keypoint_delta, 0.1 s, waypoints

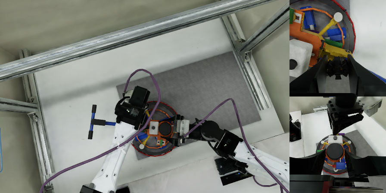R 80 806 22, -96 27 11, 11 -3 99, 62. L -30 821 28, 0 100 2, -98 1 -21, 39. Camera 956, 0 98 19, 100 0 0

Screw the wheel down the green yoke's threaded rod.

R500500501504499539495502458 L504506504483499520509502477
